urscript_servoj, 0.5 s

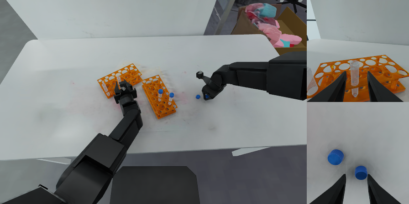R joints -62 30 110 -51 -81 11 48, 596 -269 21, -2 0 -100, 65 -76 -1, 36. L joints 15 1 -27 57 24 43 26, 631 176 88, 93 38 1, 38 -93 -2, 36. Torso joints 20. Base. Camera 221 24 623, 49 -1 -87, 0 -100 1
servoj([-1.0819, 0.5185, 1.9193, -0.8889, -1.4191, 0.1993, 0.8457]) # right
rq_move(163) # right
servoj([0.2534, 0.0183, -0.4658, 0.9924, 0.4135, 0.7581, 0.4622]) # left
rq_move(164) # left
set_torso([0.020])
set_base([0.000, 0.000, 0.0000])

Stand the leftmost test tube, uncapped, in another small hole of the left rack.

servoj([-1.2185, 0.6312, 1.9133, -1.1152, -1.4450, 0.1197, 0.9485]) # right
rq_move(159) # right
servoj([0.1469, -0.0233, -0.5716, 1.3348, 0.2733, 0.9171, 0.2304]) # left
rq_move(160) # left
set_base([0.000, 0.000, 0.0006])
